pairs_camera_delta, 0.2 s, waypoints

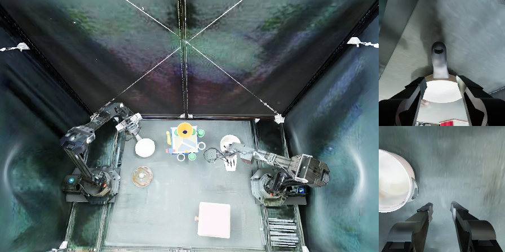R 210 194 1159, 1 42 91, -2 91 -42, 25. L -322 41 1281, 26 69 68, 81 -53 23, 44. Camera 1241, -1 -41 -91

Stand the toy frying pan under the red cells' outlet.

R: position x=+0 y=+0 z=+0 rotation rx=+0.1 ry=+0.0 rz=+0.0 grip=+1 | L: position x=+2 y=+12 z=+8 rotation rx=-0.5 ry=-0.7 rz=-0.6 grip=+1
